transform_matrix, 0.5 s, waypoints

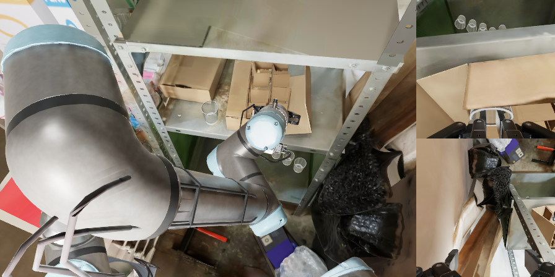R 369 -368 435, 48 -2 -88, 3 100 0, 87. L 572 -33 75, 69 -9 -72, 13 99 0, 17. Camera 70 -7 782, 46 20 -86, 21 -97 -11
right matrix: -0.879 0.026 0.477 0.369 0.021 1.000 -0.016 -0.368 -0.477 -0.004 -0.879 0.435; gripper: 0.087
left matrix: -0.714 0.130 0.688 0.572 0.094 0.992 -0.090 -0.033 -0.694 0.000 -0.720 0.075; gripper: 0.017

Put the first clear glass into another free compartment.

left matrix: -0.716 0.130 0.686 0.570 0.096 0.992 -0.088 -0.008 -0.692 0.003 -0.722 0.124; gripper: 0.003
